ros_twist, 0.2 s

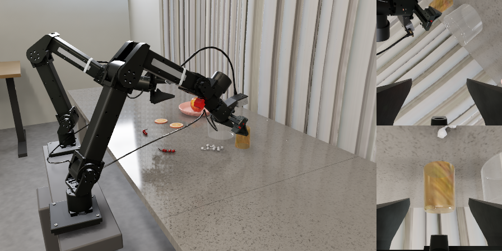R 543 -138 67, 70 4 -71, -4 100 1, 84. L 388 83 176, 88 -44 -17, 14 60 -79, 84. Camera -31 -1004 457, 38 86 -34, 91 -41 0

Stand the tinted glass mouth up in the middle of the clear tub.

right_twist: {linear: {x: 0.031, y: 0.001, z: -0.032}, angular: {x: 0.00, y: 0.00, z: 0.00}}
right_gripper: {position: 0.084}
left_twist: {linear: {x: 0.000, y: 0.000, z: 0.000}, angular: {x: 0.00, y: 0.00, z: 0.00}}
left_gripper: {position: 0.084}
